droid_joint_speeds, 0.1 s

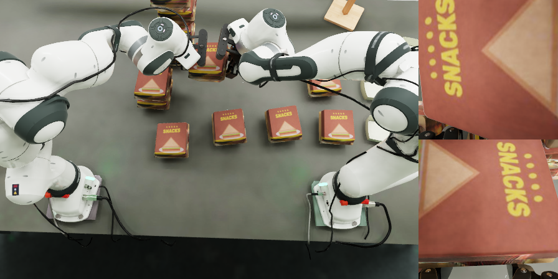R joints 19 9 25 -127 10 153 -46, 433 -72 224, 14 33 -93, 98 -15 9, 64. L joints -84 14 40 -124 1 157 46, 476 72 223, 37 -18 -91, -93 4 -38, 34. Camera -222 -20 1242, 33 1 -94, 3 -100 0

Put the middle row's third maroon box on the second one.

[0.13, 0.09, -0.03, 0.18, -0.11, -0.09, 0.15, 0.28, -0.03, -0.26, 0.10, -0.17, 0.28, -0.04, -0.12, 0.62]
